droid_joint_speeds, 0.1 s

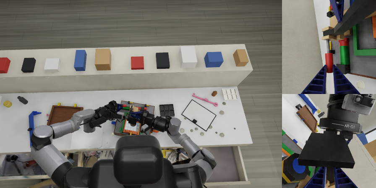R joints -24 -33 37 -77 -142 40 98, 409 12 147, 33 94 -7, 52 -12 84, 16. L joints -65 63 -87 -100 17 10 94, 475 75 132, 49 -63 -60, -68 15 -71, 14. Camera -1 -26 1341, 42 -2 -91, -4 -100 1

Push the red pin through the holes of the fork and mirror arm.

[0.00, 0.00, 0.00, 0.00, 0.00, 0.00, 0.00, 0.87, 0.02, -0.02, 0.02, -0.02, -0.02, 0.04, 0.00, 0.90]
